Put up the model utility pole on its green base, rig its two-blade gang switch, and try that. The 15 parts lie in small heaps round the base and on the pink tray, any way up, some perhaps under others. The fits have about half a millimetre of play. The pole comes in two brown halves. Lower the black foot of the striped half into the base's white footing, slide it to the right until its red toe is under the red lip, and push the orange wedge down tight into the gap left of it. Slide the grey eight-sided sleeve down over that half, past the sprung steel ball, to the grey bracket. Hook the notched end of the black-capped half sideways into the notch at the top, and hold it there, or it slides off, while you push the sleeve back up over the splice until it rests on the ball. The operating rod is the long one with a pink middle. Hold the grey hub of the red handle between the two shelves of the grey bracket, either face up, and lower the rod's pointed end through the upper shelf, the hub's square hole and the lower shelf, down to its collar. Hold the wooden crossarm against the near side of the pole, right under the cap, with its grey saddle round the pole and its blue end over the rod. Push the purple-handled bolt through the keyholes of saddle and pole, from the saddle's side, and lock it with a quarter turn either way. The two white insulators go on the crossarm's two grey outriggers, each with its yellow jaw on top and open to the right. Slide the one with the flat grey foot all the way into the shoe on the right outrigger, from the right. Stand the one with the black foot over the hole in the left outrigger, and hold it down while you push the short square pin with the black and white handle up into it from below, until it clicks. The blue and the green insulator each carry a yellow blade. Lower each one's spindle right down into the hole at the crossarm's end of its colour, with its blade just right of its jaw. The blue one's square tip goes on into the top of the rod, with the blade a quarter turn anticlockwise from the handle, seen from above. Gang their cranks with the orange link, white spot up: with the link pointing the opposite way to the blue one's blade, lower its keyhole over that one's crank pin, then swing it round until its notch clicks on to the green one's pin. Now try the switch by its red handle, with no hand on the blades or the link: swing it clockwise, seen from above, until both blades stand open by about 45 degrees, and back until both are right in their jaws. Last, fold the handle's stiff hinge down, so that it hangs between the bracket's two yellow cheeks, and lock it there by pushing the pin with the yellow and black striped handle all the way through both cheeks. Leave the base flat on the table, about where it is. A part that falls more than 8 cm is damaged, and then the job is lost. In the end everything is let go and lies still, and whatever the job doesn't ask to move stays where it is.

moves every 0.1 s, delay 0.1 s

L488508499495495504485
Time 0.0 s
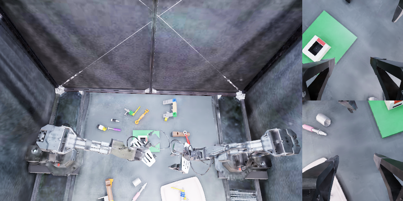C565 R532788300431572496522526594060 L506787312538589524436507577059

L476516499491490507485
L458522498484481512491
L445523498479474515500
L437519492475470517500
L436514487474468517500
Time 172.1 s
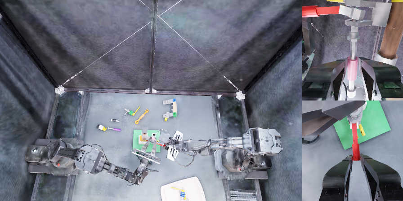C565 R527796322455587519537498593011 L513777329538490592592495462016

L502511501
L502511501
L502511501
L502511501
L502511501
L502509501
L502509501
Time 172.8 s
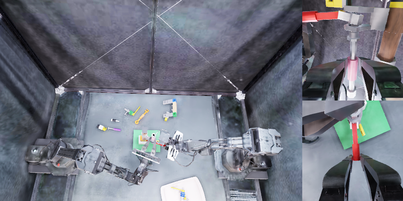C565 R527796322455587519537498593011 L513778329538490592592495462016

L502509500
L502509501
L502509501
L502509501
L502509500
L502509501
L502509501
L502509500
L502507500
L502504500
L502501500498500502490
L502498501
L502498500498504501490
L502499500499507500490
L502500500499509499490
L502501500499510498490
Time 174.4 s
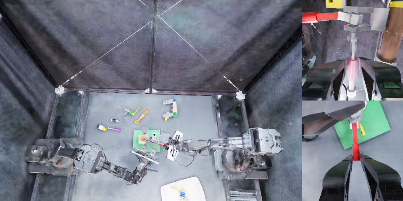C565 R527796322455587519537499593011 L514778329543492590590496457016

L502501500498506499490
L501501499497503501490
L500501499498498501490
L500501499499495501490
L500501498500492501490
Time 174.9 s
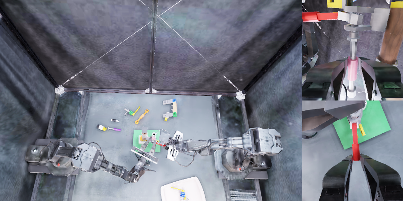C565 R527796322455587519537499593011 L514778329545494589589495455016

L500502498500490502490
L500502498501490502490
L500501499501490501490
L499501499502490501490
L499502499502490501490
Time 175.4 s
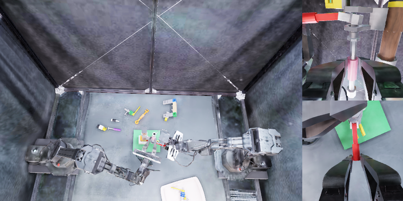C565 R527796322455587519537499593011 L514778329532494595595497468016

L500501500502495500490
L501501501502500499490
L502501501502505499490
L502501501502508499490
L502500500500508499490
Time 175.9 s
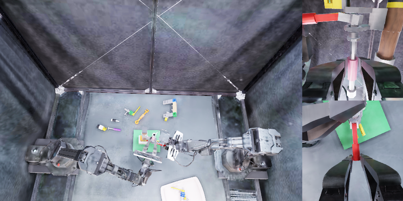C565 R527796322455587519537498593011 L514778329532490594595497468016

L501500501498508500490
L501500501498505500490
L501500500498503500490
hold
hold
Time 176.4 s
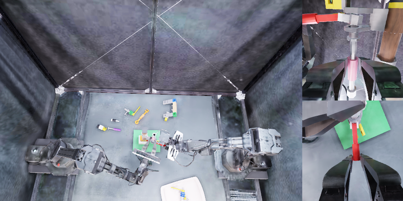C565 R527796322455587519537498593011 L514778329537492592593497462016

hold
hold
hold
hold
hold
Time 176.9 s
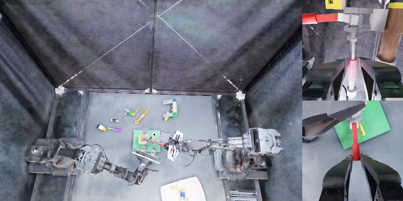C565 R527796322455587519537499593011 L514778329538493592592497462016

L501499499500502500490
L501499499499505500490
L501499499499507499490
L502500500499509499490
L502500499499509499490
L501501499499509500490
